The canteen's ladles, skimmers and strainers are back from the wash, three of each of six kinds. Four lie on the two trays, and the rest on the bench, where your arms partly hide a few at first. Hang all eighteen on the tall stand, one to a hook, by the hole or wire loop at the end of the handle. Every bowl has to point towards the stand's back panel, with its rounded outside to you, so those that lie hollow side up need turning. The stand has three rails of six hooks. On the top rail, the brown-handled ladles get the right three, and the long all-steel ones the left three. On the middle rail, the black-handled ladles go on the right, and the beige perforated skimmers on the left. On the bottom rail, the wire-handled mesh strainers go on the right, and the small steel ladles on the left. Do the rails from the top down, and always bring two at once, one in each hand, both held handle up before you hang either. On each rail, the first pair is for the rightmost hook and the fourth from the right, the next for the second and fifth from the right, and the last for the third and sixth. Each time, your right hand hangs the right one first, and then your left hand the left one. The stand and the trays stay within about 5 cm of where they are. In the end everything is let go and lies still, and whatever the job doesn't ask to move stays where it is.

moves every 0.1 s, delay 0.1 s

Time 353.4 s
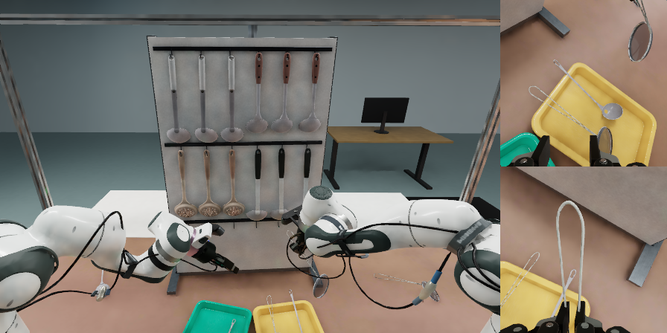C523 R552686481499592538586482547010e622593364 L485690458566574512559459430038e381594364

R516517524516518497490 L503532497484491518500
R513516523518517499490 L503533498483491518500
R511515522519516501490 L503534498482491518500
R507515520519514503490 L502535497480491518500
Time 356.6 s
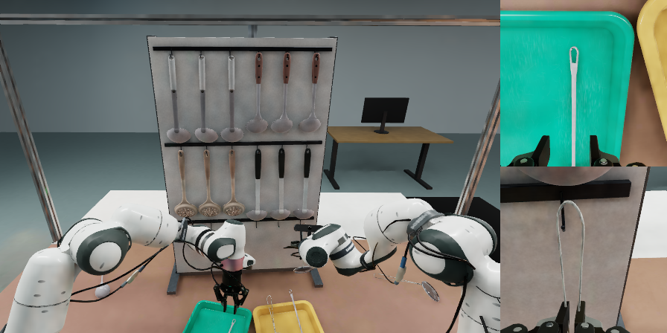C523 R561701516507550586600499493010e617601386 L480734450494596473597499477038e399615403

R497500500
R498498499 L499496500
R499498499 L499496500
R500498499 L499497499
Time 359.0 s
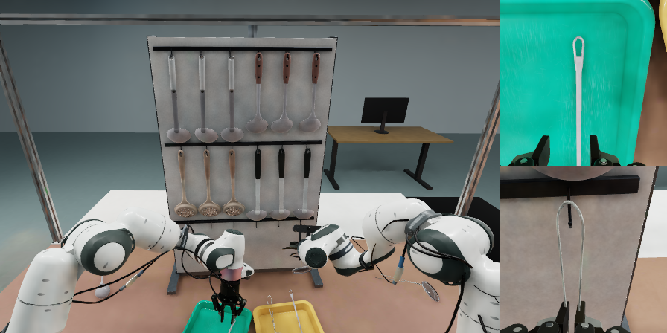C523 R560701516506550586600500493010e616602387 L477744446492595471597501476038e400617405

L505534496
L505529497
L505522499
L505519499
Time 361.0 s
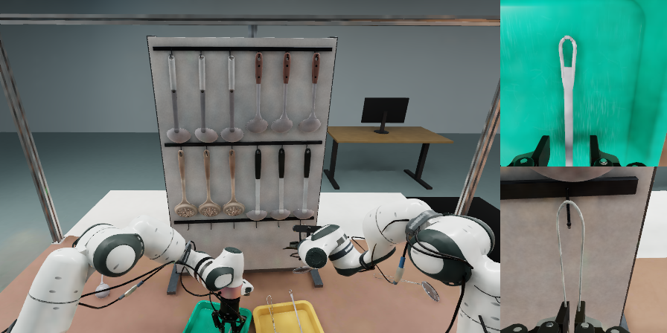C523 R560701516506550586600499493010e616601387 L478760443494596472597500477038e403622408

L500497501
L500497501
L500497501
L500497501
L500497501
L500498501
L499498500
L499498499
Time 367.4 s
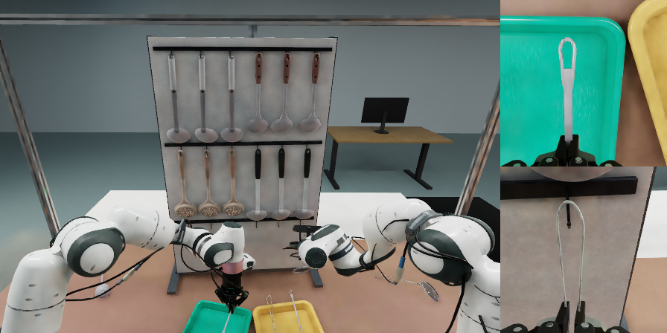C523 R560701516506550586600500493010e616601387 L482729452498599488598499479006e397609396

L485477523529495502494
L485478525529495501494
L486477526529495500494
L487476526529494500494
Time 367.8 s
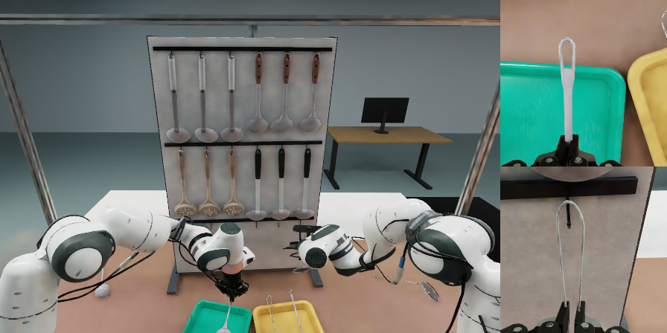C523 R560701516506550586600500493010e616601387 L482724461499599516599503484006e396605389

L487475525529494500494
L489474524529495499494
L490474523528495499494
L491474523528496498494
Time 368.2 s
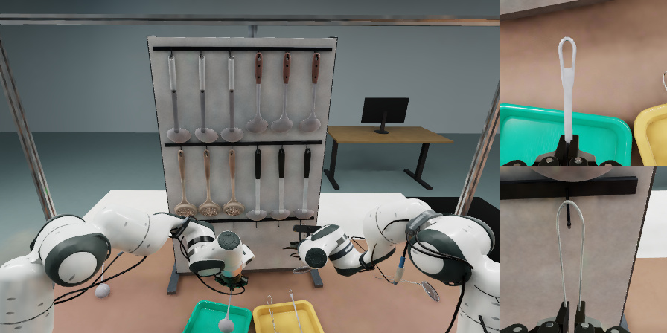C523 R560701516506550586600500493010e616601387 L481719471498590543599506491006e396603386

L491473524528496498494
L493473524528496497494
L493472524528496497494
L493472525528495497494
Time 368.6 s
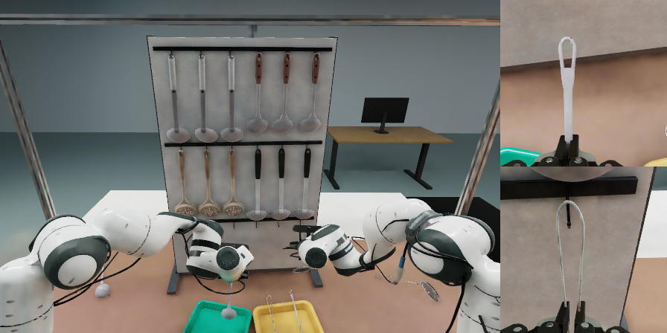C523 R560701516506550586600500493010e616601387 L481714479499576565600505496006e396603384

L493472527528495498494
L494473532528495498494
L496474538528495498494
L498479544525496498494
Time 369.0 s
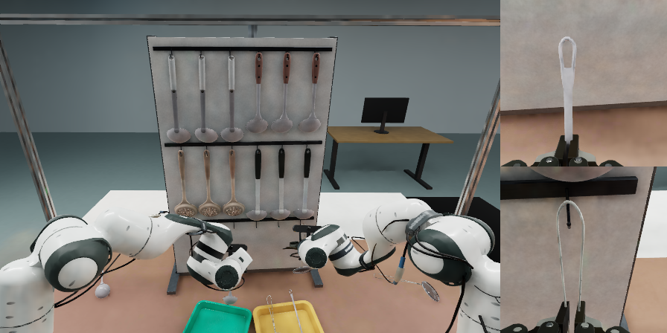C523 R560701516506550586600500493010e616601387 L479707488496556583600504502006e398604384

L501483547521497498494
L503487545518498498494
L504490534513499499494
L504491528510500499494
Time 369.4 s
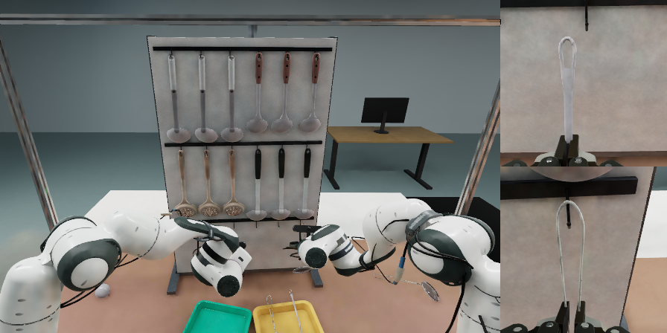C523 R560701516506550586600500493010e616601387 L478704500494542591600502506006e402606387

L505491524507500499494
L504490523507501499494
L503490521506501499494
L502492519506501499494
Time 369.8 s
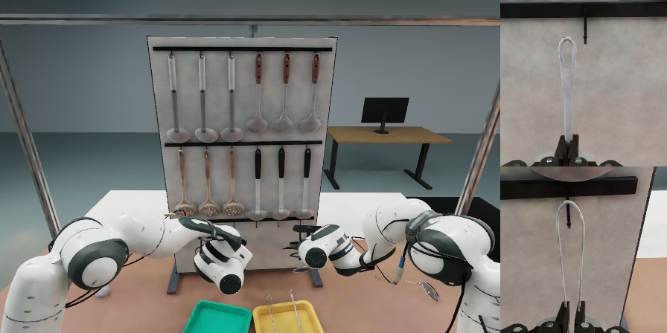C523 R560701516506550586600500493010e616601387 L478703506493539592600502507006e404609390

L502493516505501499494
L502494515505501499494
L503494515504501498494
L503494515504501498494
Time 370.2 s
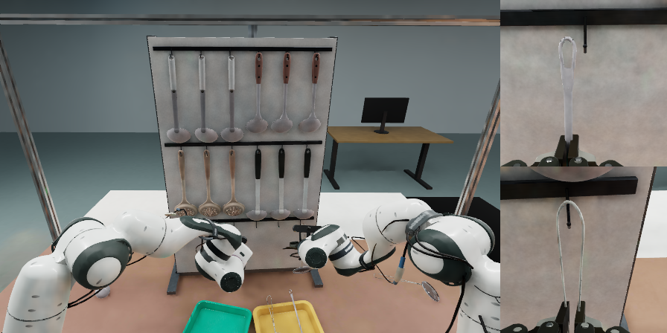C523 R560701516506550586600500493010e616601387 L478703509493538592600502507006e404610391

L503494513504501498494
L503495510504502499494
L503495507504502499494
L503495505503502499494
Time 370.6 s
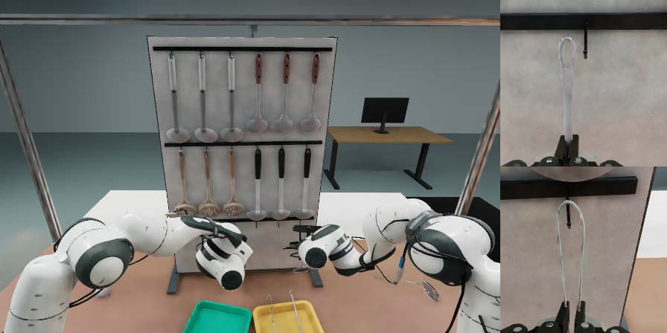C523 R560701516506550586600500493010e616601387 L478703511492537593600502507006e405611392

L503495505503502498494
L503494505503502498494
L502496504503501499494
L501498502
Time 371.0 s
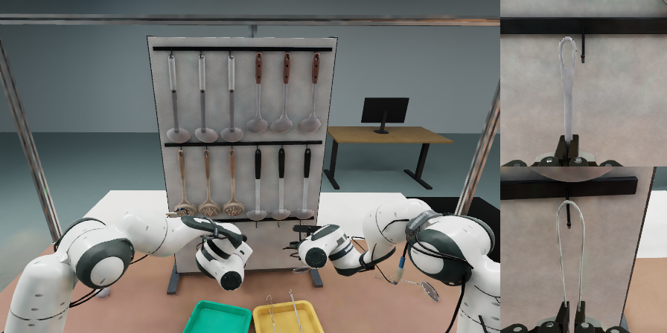C523 R560701516506550586600500493010e616601387 L479702512494535594600501506006e405611392

hold
hold
hold
hold
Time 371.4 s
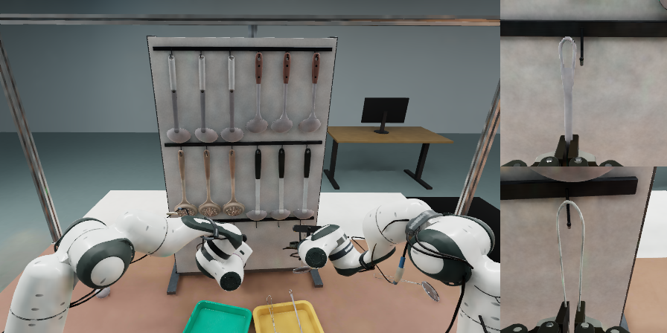C523 R560701516506550586600500493010e616602387 L479702512494534594600500506006e405611392

R499502504
R499504508500500501490
R499505509
R498507511
R497509512
R496509512
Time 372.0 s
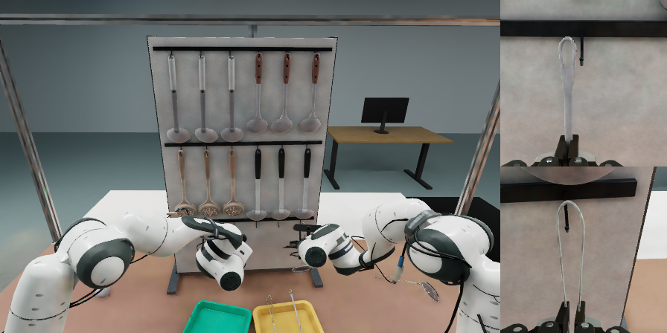C523 R560701518507550586600500492010e616602388 L479702512494534594600500506006e405611392

R496509512
R497509512
R498507510
R498505508
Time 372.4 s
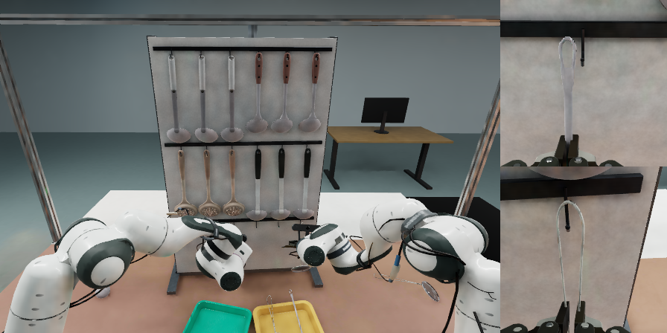C523 R560703520507550586600501492010e615603390 L479702512494534594600501506006e405611392

R498504506
R498503504
R498503503
R498503503
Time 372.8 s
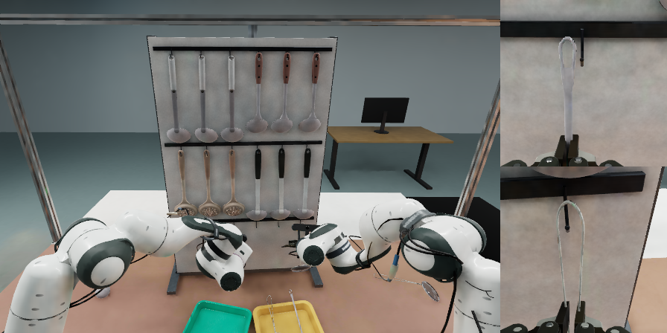C523 R559703521507550586600501492010e615604391 L479702512494534594600501506006e405611392

R498503503
R499502503
R499501502
hold
hold
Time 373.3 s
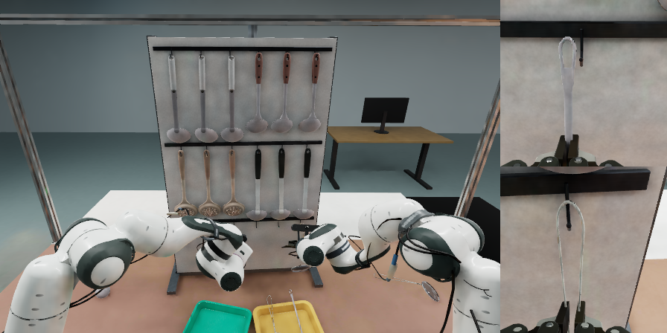C523 R559704522506550586600500493010e615605392 L479702512494534594600501506006e405611392

hold
hold
hold
hold
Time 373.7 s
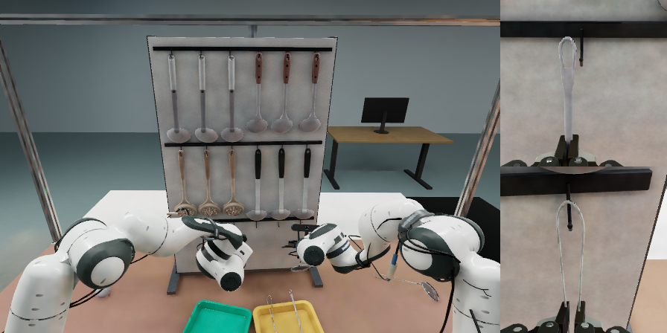C523 R559704522506550586600500493010e615605392 L479702512494534594600501506006e405611392

R500500501 L501501502
R500501503500501501490 L502502503
R499502505 L504502504
R499504506 L505503505
R498506507 L505503506
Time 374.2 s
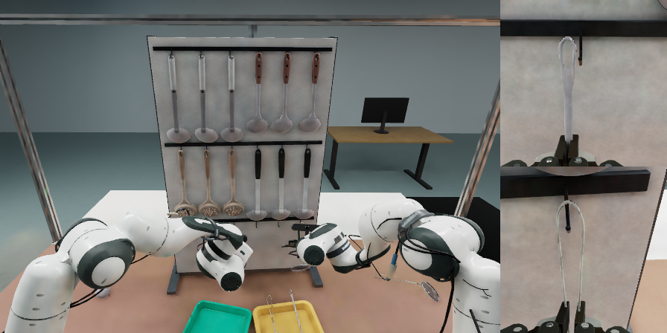C523 R559704522506550586600501493010e615605393 L479702512494534594600501506006e405611393

R498507507 L505503506
R498508508 L505503506
R498508509 L504503507
R498506507 L503502505
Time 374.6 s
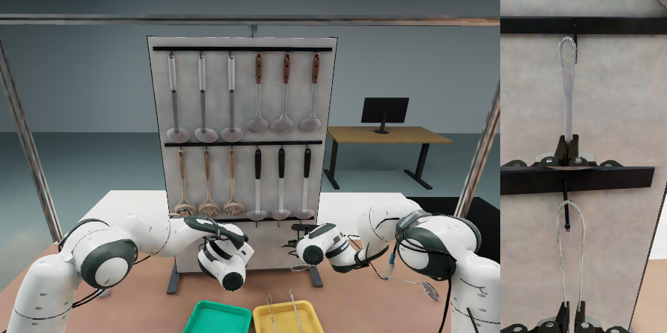C523 R559705524506550586600501492010e614606394 L481703514494534594600500506006e406613394

R498506507 L502502506
R498507506 L501502506
R498507505 L500502507
R499508504 L500502508
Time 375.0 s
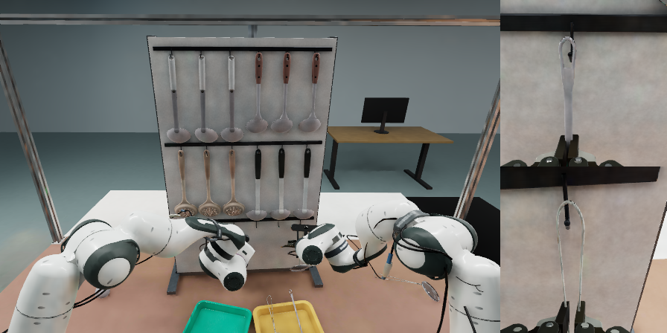C523 R559707526506550586600501492010e614607396 L481704515494534594600500506006e407613395

R499506503 L500501506
R499504502 L500501505
R499502502 L500500504
R499501502 L500500503
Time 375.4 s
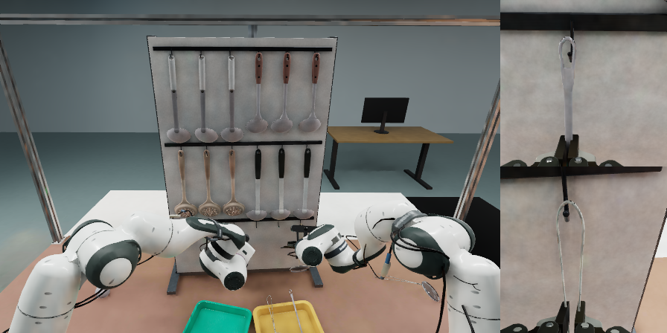C523 R559708526506550586600501492010e614608397 L481704516493534594600500507006e408614395

L500500503
L500500503
L500500503
L500501502
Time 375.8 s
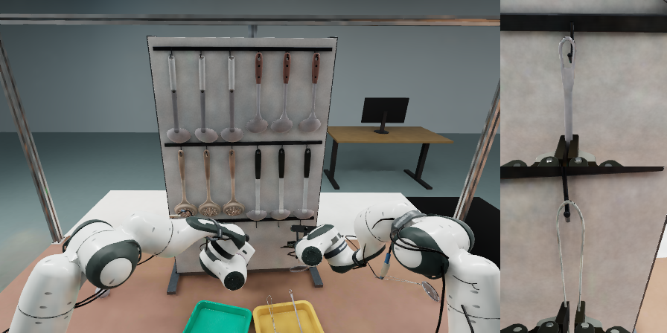C523 R559709527506550586600501492010e614608397 L481704516493533594600500507006e408614395

hold
hold
L502501500
L502500499
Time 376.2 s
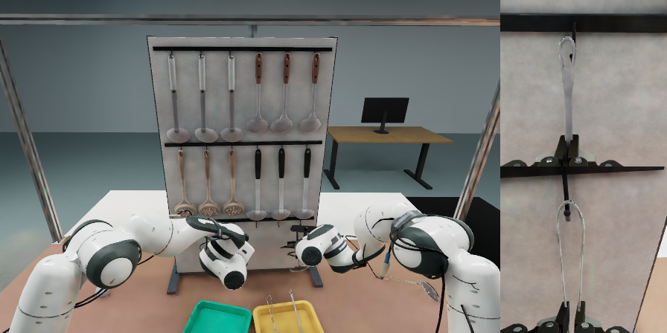C523 R559709527506550586600501492010e614608397 L481704516493533594600501507006e407614395

L502500499
hold
hold
hold
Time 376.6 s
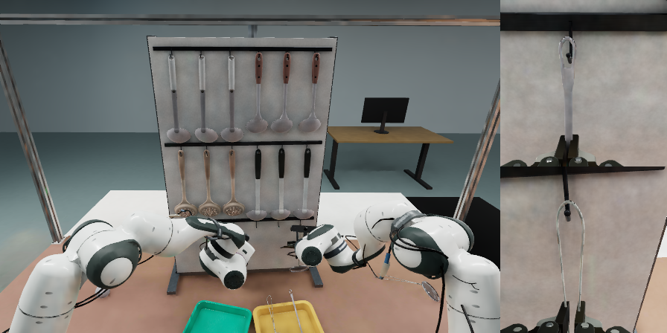C523 R559709527506550586600501492010e614608397 L481704516494534594600501506006e407614396

hold
R500499499501500500532 L500501502
R500499499501500500532 L499502504
R500498496500500500532 L499503505
R501496493500500500522 L499504506
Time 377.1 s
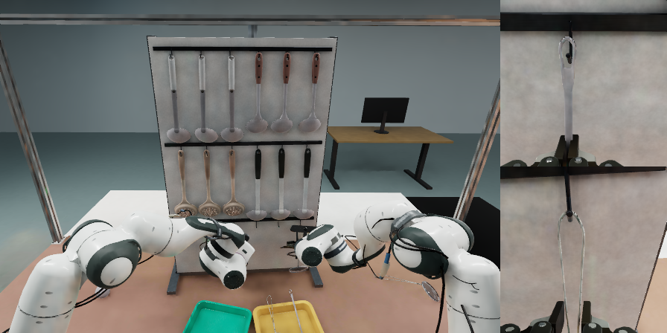C523 R558709526506550587600501493032e613608397 L481704517494534594600501506006e407614396

R501495490500500500510 L500505507
R502493487 L501505508
R503491484 L501504509
R504489482 L501504511
